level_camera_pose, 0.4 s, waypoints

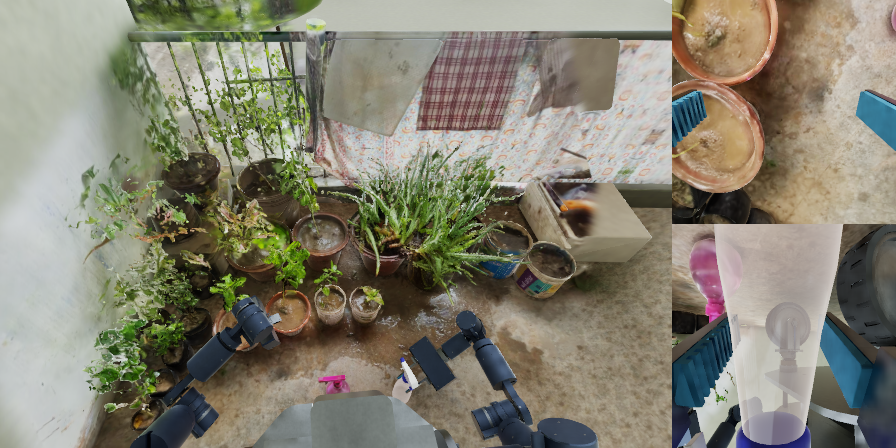R 219 1274 385, -77 50 -40, 46 1 -89, 45. L -245 1156 529, 8 97 23, 48 17 -86, 92. Camera 1458, -1 75 66, 100 2 0
R555819346423550460546501411045 L439789382508597523548517414092

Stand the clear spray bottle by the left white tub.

R554818347423549460546501411000 L440790381508597523548517414092
